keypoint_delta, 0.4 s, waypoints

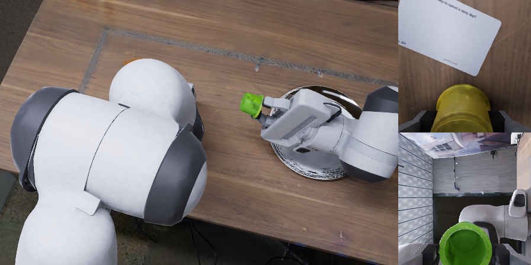R 129 799 397, -94 -26 23, -25 97 6, 49. L -38 1019 423, 18 98 -5, 23 1 97, 45. Camera 1042, 0 92 40, 100 0 0

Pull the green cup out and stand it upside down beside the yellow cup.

R499502501498504500500496500 L500500500499500496501500505
